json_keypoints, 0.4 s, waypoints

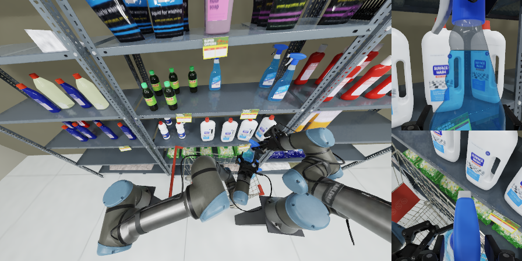R 324 -313 -134, 40 41 -82, 72 -69 0, 50. L 331 -304 -254, 93 -36 -3, -36 -93 0, 77. Camera -81 -12 479, 65 11 -75, 9 -99 -7
{"right": {"points": [276.9, -362.4, -35.0, 299.2, -289.1, -133.7, 349.4, -337.6, -133.7]}, "left": {"points": [219.2, -260.4, -250.4, 313.6, -348.8, -253.8, 348.6, -258.5, -253.6]}}

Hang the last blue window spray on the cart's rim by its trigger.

{"right": {"points": [276.7, -362.4, -34.8, 298.9, -289.0, -133.5, 349.2, -337.5, -133.5]}, "left": {"points": [215.1, -263.9, -243.5, 316.8, -333.6, -246.5, 337.3, -280.6, -246.4]}}
